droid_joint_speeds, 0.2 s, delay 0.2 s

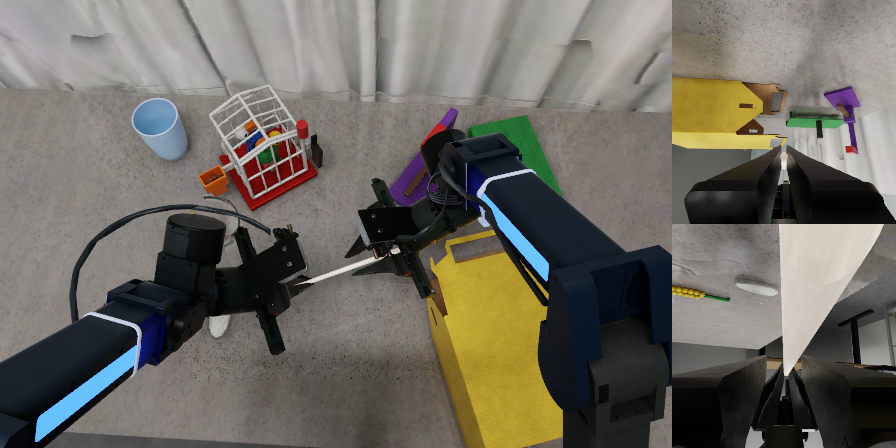R joints 15 134 101 -64 -53 -101, 370 -16 186, -29 76 -58, -93 -36 -1, 26. L joints -14 100 47 0 38 42, 339 56 183, 27 -72 -64, 94 35 0, 4. Camera 138 -3 873, 39 2 -92, 2 -100 -2

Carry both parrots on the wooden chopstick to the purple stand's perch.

[0.00, 0.00, 0.01, -0.01, 0.00, 0.00, 0.70, 0.00, 0.00, 0.00, 0.00, 0.00, 0.00, 1.00]
